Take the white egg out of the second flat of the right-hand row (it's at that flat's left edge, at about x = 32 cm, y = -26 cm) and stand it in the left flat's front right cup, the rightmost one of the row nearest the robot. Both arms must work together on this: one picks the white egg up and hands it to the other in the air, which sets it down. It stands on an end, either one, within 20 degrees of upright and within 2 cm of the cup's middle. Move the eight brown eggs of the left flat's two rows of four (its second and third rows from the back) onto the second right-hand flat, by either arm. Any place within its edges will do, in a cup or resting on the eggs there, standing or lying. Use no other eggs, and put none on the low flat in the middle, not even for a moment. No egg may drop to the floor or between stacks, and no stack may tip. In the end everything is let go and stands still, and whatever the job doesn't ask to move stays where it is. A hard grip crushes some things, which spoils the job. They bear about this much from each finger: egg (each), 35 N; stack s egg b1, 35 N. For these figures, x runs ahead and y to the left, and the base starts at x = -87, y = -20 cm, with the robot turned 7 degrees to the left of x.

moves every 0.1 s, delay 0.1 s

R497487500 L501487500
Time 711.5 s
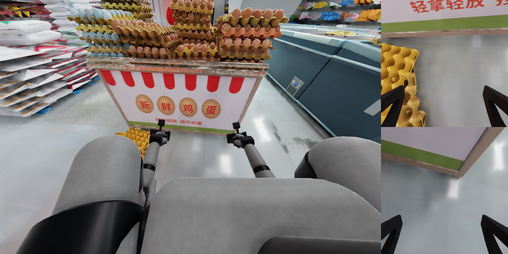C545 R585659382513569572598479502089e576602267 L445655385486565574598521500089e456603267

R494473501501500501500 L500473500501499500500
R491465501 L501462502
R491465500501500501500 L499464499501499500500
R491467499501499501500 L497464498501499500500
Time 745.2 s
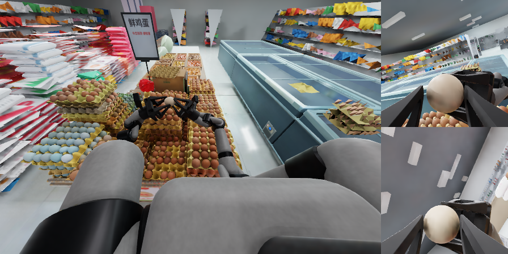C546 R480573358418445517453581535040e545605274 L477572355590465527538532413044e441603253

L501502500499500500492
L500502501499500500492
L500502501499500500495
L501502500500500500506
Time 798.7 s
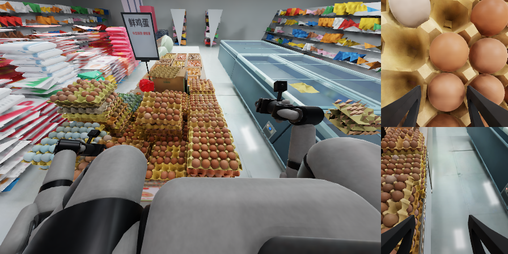C546 R597584371507541591600500492059e587604260 L370648334502588547600500497052e423589246

L500505500
L500503500499500500495
L500502499499500500495
L500500499500500500492
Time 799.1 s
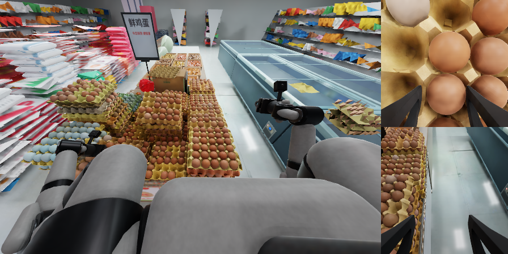C546 R597584371507541591600500492059e587604260 L370650335502588547600500496048e424589246

L500501498500500500492
L499500499500500500492
L498500499500499500492
L499501499500499500495
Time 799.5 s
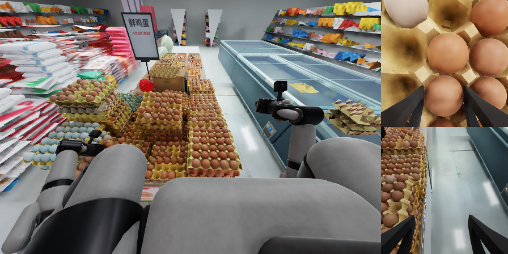C546 R597584371507541591600500492059e587604260 L370649335502588547600500496044e424589246

L499500499500500500495
L499500499500500500506
hold
hold
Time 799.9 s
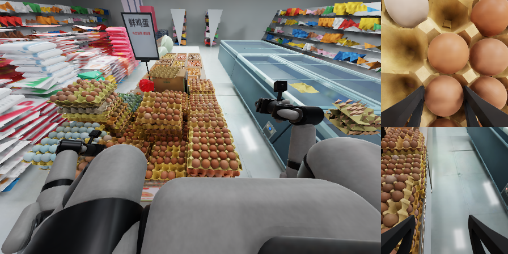C546 R597584371507541591600500492059e587604260 L370649335502588547600500496043e424589246

hold
L500488499
L500475499
L501465501
L502463502
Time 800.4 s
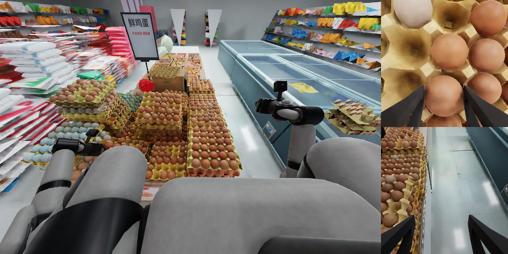C546 R597584371507541591600500492059e587604260 L369644334501588547600501498044e423588245

L511466507501501499500
L517471510502501498500
L526478515504502498500
L528481517504502498500
